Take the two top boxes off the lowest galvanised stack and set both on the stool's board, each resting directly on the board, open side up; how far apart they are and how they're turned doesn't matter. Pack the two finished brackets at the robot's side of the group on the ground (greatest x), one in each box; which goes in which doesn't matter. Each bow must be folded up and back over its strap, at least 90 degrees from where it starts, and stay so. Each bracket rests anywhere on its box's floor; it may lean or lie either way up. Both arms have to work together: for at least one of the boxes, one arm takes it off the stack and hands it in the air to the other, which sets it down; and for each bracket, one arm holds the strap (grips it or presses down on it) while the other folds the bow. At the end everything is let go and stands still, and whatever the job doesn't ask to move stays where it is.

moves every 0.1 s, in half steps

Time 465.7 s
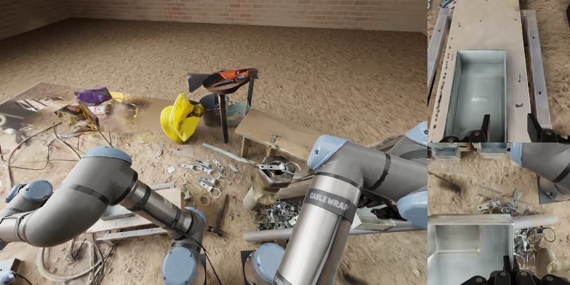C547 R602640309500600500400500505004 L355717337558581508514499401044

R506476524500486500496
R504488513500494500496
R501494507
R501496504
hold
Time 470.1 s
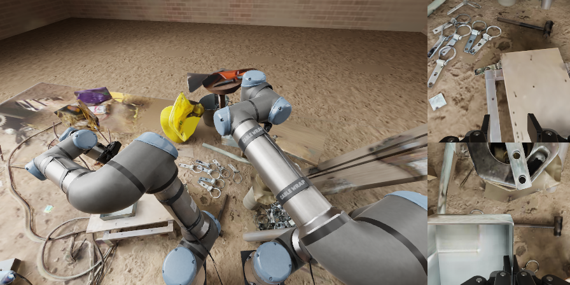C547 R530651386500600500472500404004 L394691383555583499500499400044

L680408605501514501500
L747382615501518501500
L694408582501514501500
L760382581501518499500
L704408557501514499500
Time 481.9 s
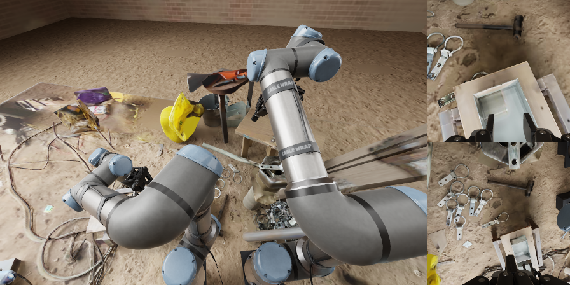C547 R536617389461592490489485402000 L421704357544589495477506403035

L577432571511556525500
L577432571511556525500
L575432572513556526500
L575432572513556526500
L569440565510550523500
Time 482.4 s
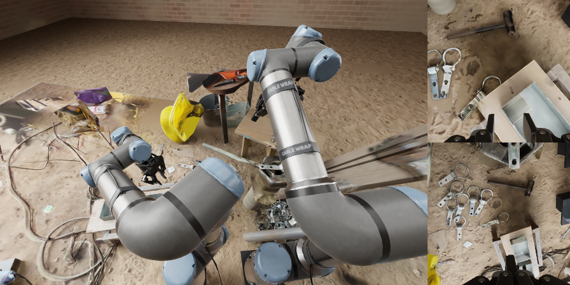C547 R536617389461592490489485402000 L433694368530595490450507414035

L559446557509544522500
L543460539506532516500
L528474526504520510500
L516484515503512506500
L507492507503506503500
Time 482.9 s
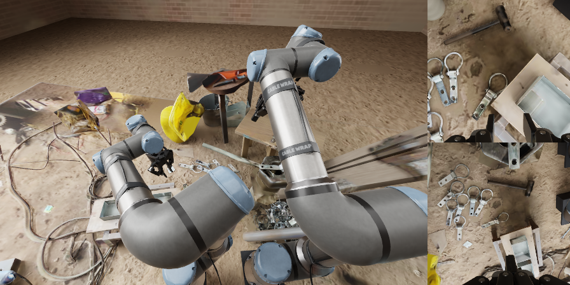C547 R536617389461592490489485402000 L439689374521597488436505423035

L503494503
L501496501
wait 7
L497506505
L492526518500506503500
L484554539501512504500
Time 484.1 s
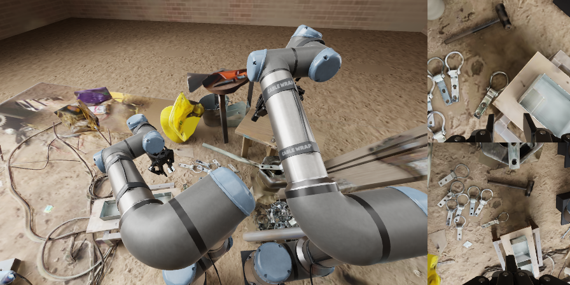C547 R536617389461592490489485402000 L439689375520597489435505424035

L478592562502522509500
L474628582505530512500
L476662599506538516500
L482692609509542519500
L494714613509548522500
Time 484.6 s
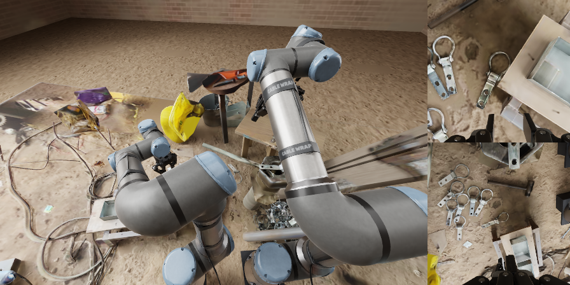C547 R536617389461592490489485402000 L435709388512599489424502436035

L507730609509550522500
L521736599509552522500
L533734585509550522500
L543724569509548522500
L548704551507544520500
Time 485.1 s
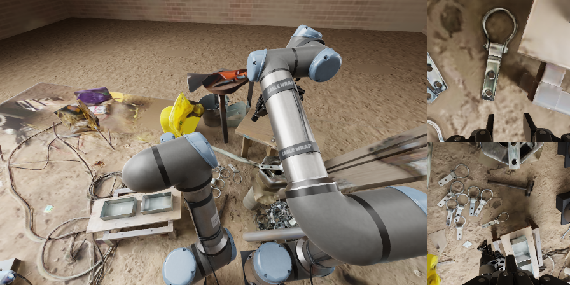C547 R536617389461592490489485402000 L438743402498600493410495458035

L548678535508540517500
L543646521505532514500
L535608512504524510500
L522570504503516506500
L513542502501508504500
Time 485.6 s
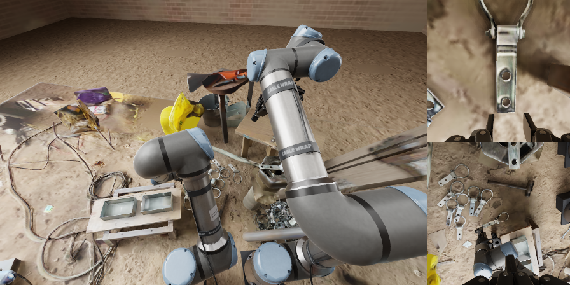C547 R536617389461592490489485402000 L444763406490599497404490472035

L506522500
L503512500
L501508499
L501506499
L499504499
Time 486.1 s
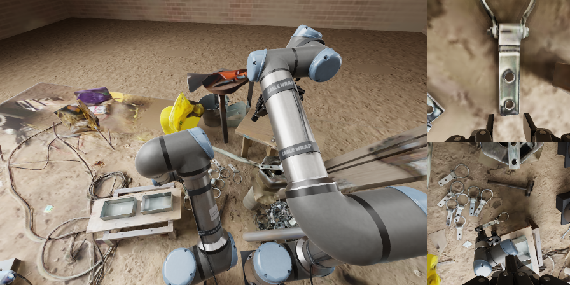C547 R536617389461592490489485402000 L445765406489599497404489473035

L499504499
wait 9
L500500500
L499502501
L499504501
L499506501
L499506501
L497508500
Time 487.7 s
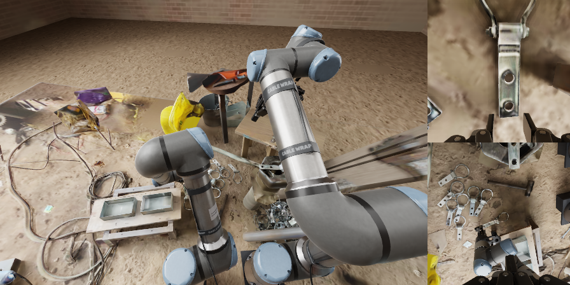C547 R536617389461592490489485402000 L444766406489599497404489473035

L497508500
L497508500
L497508500
L496508501
L496508501
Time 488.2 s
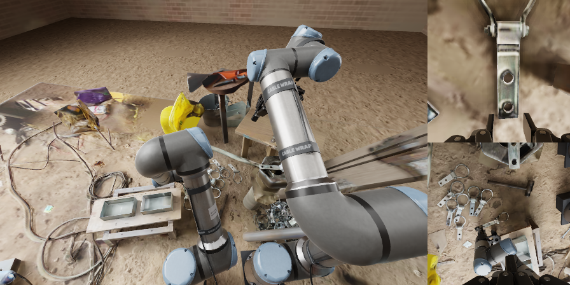C547 R536617389461592490489485402000 L444767406489599497404489473035

L496508501
L497506500
L499506501
L500508500
L500508500
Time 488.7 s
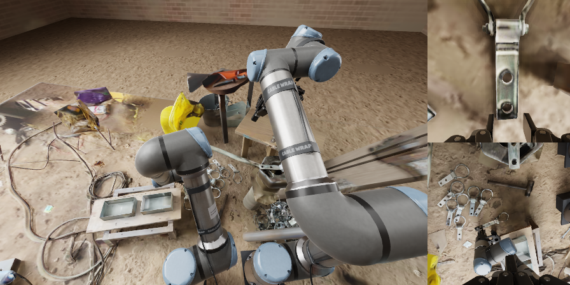C547 R536617389461592490489485402000 L443768406489599497404489473035

L500508500
L500508500
L500508500
L500508500
L500508500
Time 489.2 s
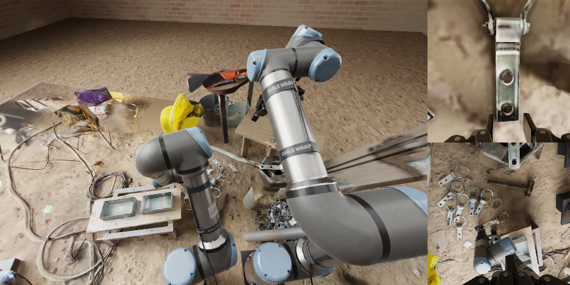C547 R536617389461592490489485402000 L443769406489599497404489473035

L500508500
L500508500
L500506500
L500506500
L500506500
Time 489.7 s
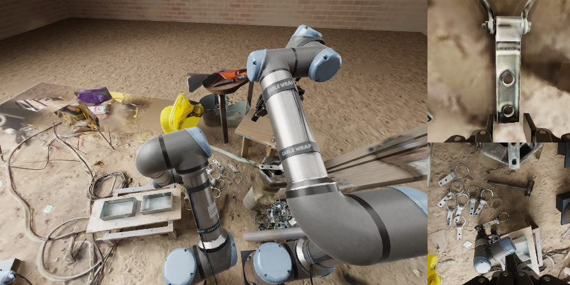C547 R536617389461592490489485402000 L443770406489599497404489473035

L500506500
L501506499
L501506499
L500500500
hold
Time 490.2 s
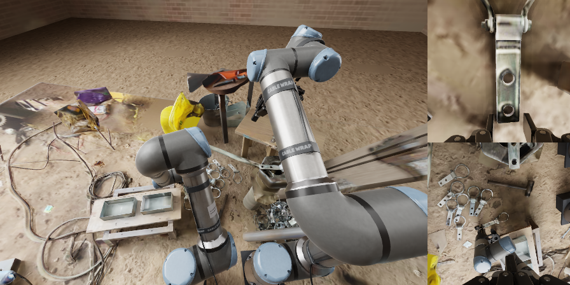C547 R536617389461592490489485402000 L443770407489599497404489473035

L500498500
L500496500
L500494500
L500492500
L501492501
L501492501
L503492500
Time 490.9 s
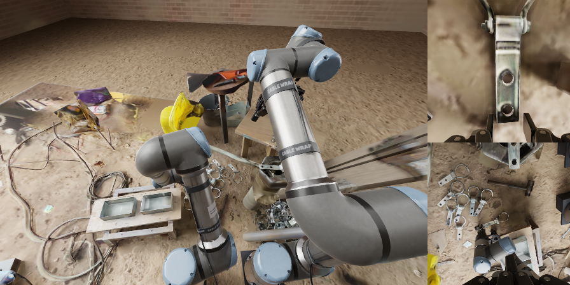C547 R536617389461592490489485402000 L443770406489599497404489473035

L503492500503500500465
L503494500503500500465
L503494500503500500465
L503496500
L510468499500500500473
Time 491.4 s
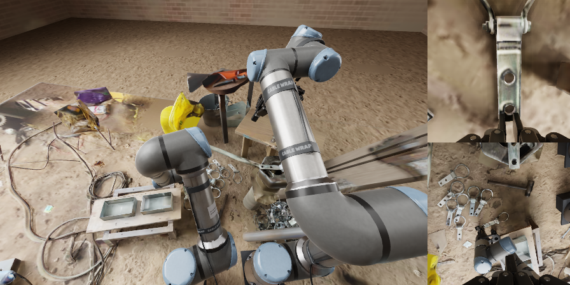C547 R536617389461592490489485402000 L443769407489599498404489473006

L519442497500500500488
L536400486
L552368477
L563344471501500499500
L569330466502498496500
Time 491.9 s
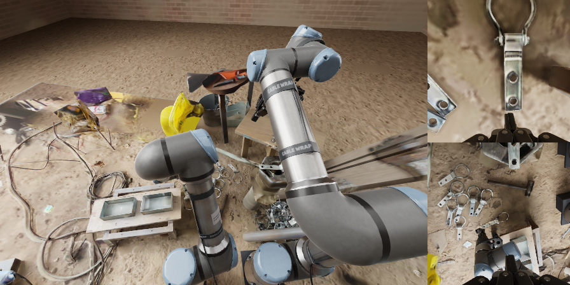C547 R536617389461592490489485402000 L448755405489599498404489473000

L555366472
L552360480508494491500
L549354489511492485500
L547336498514488480500
L545322505518486476500
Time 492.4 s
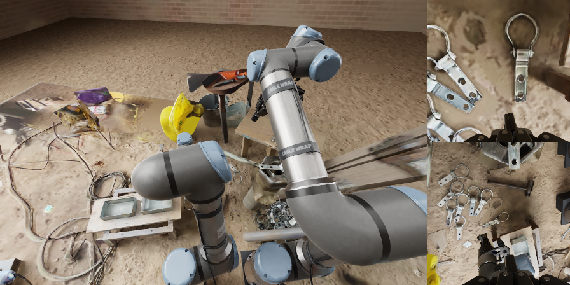C547 R536617389461592490489485402000 L456732402495600502405496469000

L534358508514488480500
L532352512515486478500
L533348513517486477500
L536330516520484474500
L539316519522482470500
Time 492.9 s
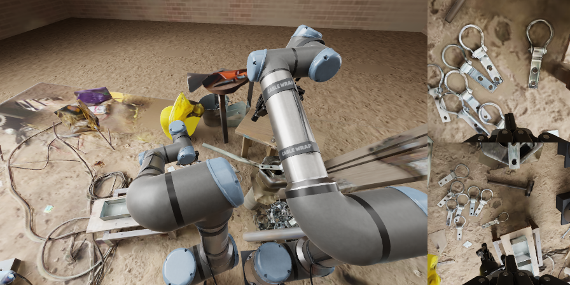C547 R536617389461592490489485402000 L461712404505599509408508463000

L530356513517486477500
L532352515517486477500
L532346515517486477500
L534330518520484474500
L539316519520482471500
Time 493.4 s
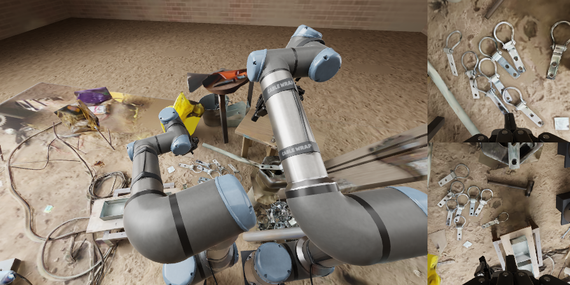C547 R536617389461592490489485402000 L466685407518596521414526457000

L530356513517486477500
L526370511514488480500
L525384510514488482500
L518414508509492486500
L514440504508494491500
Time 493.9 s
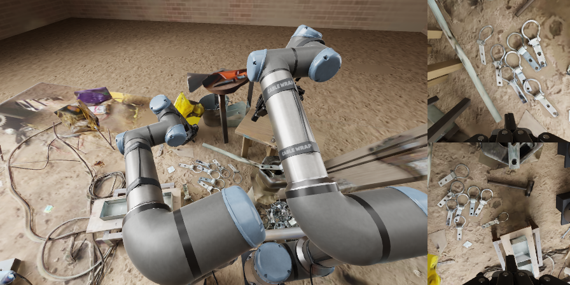C547 R536617389461592490489485402000 L470666409527592529420538453000

L508464500503498495500
L506482500
L503490500
L503494500
L501496499
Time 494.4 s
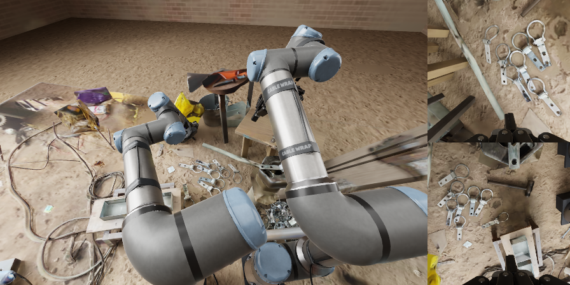C547 R536617389461592490489485402000 L471663410528591530421540453000

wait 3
L496514504
L478556517494504505500
L451622533487508512500
L424702544476514518500
L402776547467520524500
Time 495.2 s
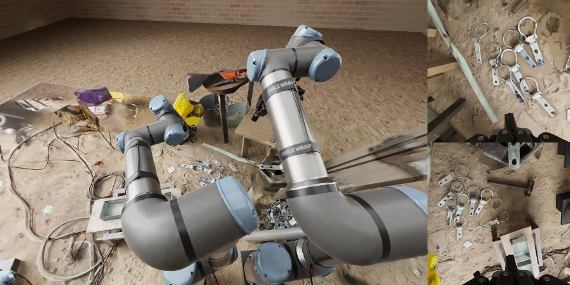C547 R536617389461592490489485402000 L465675413525593525418534453000

L422736535472518520500
L415780522465522521500
L441708509474516516500
L434756495468522518500
L454694490475518514500
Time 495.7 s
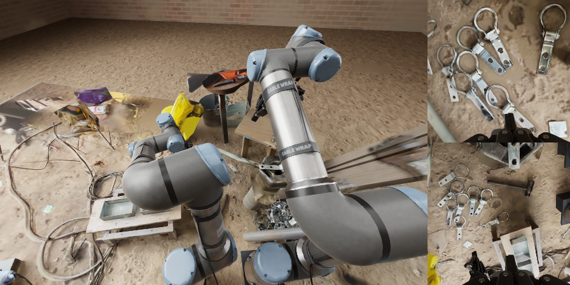C547 R536617389461592490489485402000 L453712417517598508411519458000

L446742473469522517500
L447768453465526518500
L459720457471522513500
L462726443469524514500
L469704439472522511500
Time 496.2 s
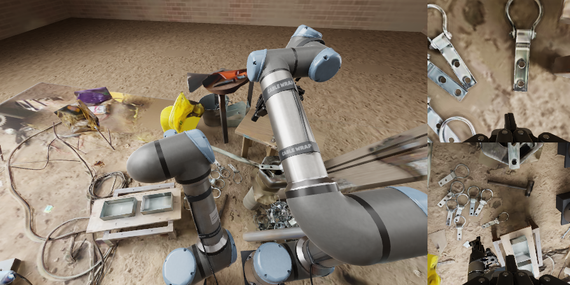C547 R536617389461592490489485402000 L446747412509599491406505467000

L476668443477518510500
L485620457484514506500
L493574471490508504500
L498540483494504503500
L499520490
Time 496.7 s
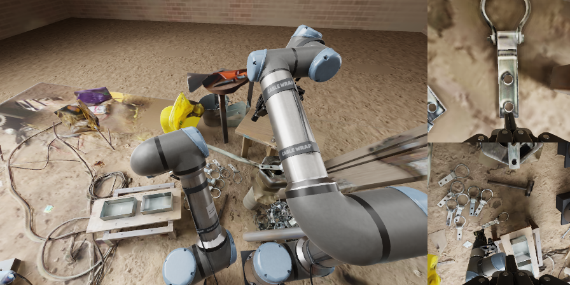C547 R536617389461592490489485402000 L443764406505598482404500472000

L500510494
L502506496
L503504497
L503504497
L501504499
hold
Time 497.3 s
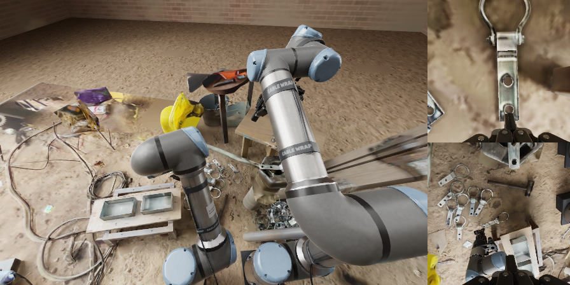C547 R536617389461592490489485402000 L444765405504598482404499473000

hold
hold
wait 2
L500500500500500500535
L499502499500500500535
L500504497500500500535
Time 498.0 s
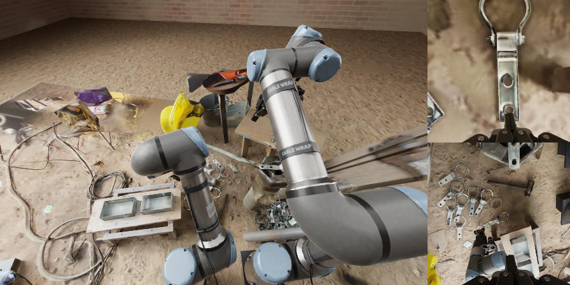C547 R536617389461592490489485402000 L444765405504598482404499473004

L500506497500498500535
L499506496500498500527
L499508496500498500512
L499508496
L499508496
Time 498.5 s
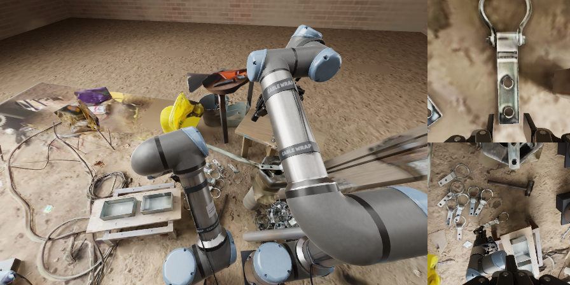C547 R536617389461592490489485402000 L444766405504598482404499472035

L499508496
L499508496
L499508496500498500500
L500508497
L500506497
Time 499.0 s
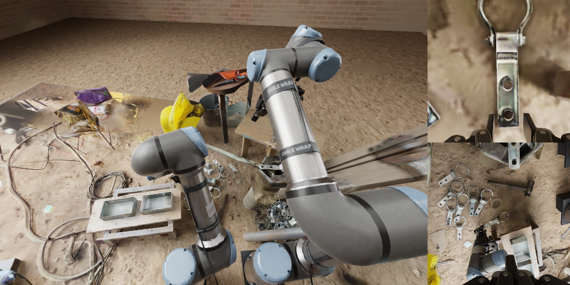C547 R536617389461592490489485402000 L443767404504598482404499472035

L500506497
L500508497
L500508497
L499508499
L500508500
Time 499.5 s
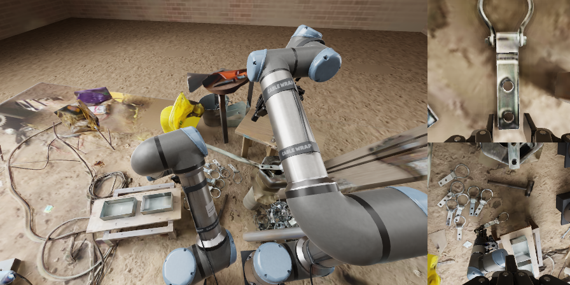C547 R536617389461592490489485402000 L444769404504598482404499471035

L500508500
L500508500
L500508500
L500508500
L500506500
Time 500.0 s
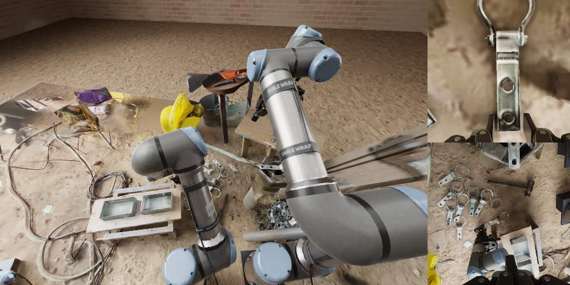C547 R536617389461592490489485402000 L444770404504598482404499471035

L500506500
L500506500
L500506500
L500506500
L500506500
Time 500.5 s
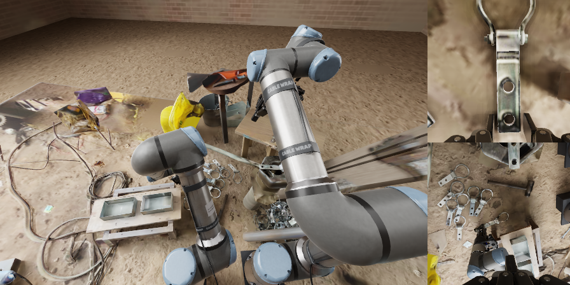C547 R536617389461592490489485402000 L444771404504598482404499471035

L500506500
L500506500
L500506500
L500500500
hold
L500498500
L501496499
L500494497
L500492497
L500490497
L500490500
L500492500
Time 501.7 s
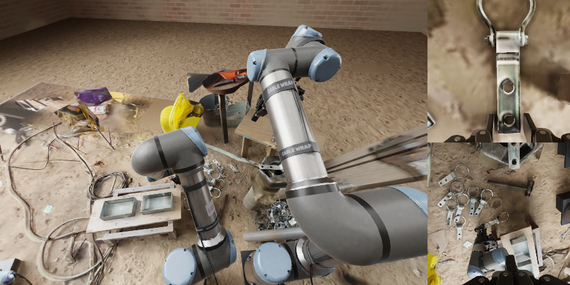C547 R536617389461592490489485402000 L444770404504598482404499471035

L500494500
L500496500
hold
L499498501500500500465
L499498501500500500465
L499498501500500500465
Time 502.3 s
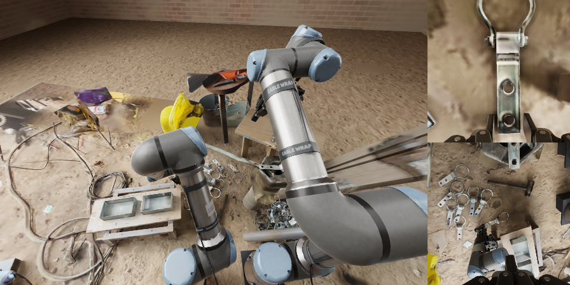C547 R536617389461592490489485402000 L444770404504598482404499471031

hold
L499498501500500500473
L499498501500500500476
L499498501500500500476
L499500501500500500476
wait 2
L501500501500500500514
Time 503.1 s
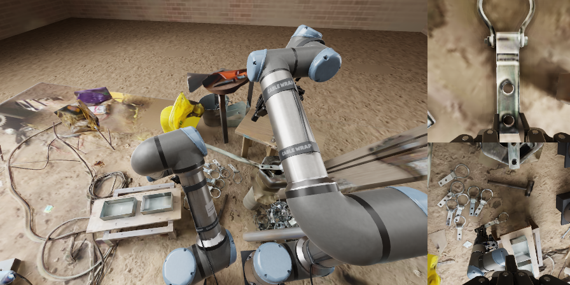C547 R536617389461592490489485402000 L443770404505598481404499471024

L500502500500500500507
L500502500500500500507
L501504499500500500507
L501506499500500500507
L500506500
